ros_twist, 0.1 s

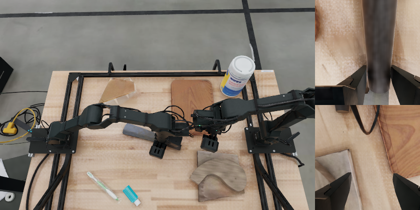R -5 -199 128, 0 12 -99, 95 -30 -3, 47. L -6 -2 16, -1 2 -100, -94 33 2, 26. Camera -298 1 1024, 43 2 -90, 0 -100 -2

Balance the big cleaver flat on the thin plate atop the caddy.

right_twist: {linear: {x: 0.000, y: 0.000, z: 0.000}, angular: {x: 0.00, y: 0.00, z: 0.00}}
right_gripper: {position: 0.048}
left_twist: {linear: {x: -0.007, y: 0.015, z: 0.091}, angular: {x: 0.02, y: 0.00, z: -0.28}}
left_gripper: {position: 0.000}
